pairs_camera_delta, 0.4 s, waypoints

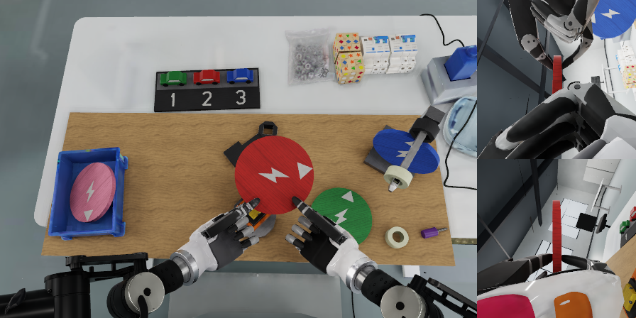R 94 67 668, -64 -77 6, 9 0 100, 9, tips -24 127 186, -25 161 192, -32 130 140, -50 131 138, -69 135 136. L 32 71 673, 72 -69 -7, 9 -1 100, 27, tips 25 123 190, 26 171 195, 33 132 139, 50 134 137, 68 137 135. Camera 875, -4 -35 -94

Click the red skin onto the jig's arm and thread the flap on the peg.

R: position x=+0 y=+0 z=+1 rotation rx=+0.4 ry=+0.2 rz=-0.4 grip=-9 index index_x=+0 index_y=+0 index_z=+0 ring ring_x=+0 ring_y=+0 ring_z=+0 | L: position x=-12 y=+11 z=+1 rotation rx=+0.0 ry=+0.0 rz=+0.1 grip=+8
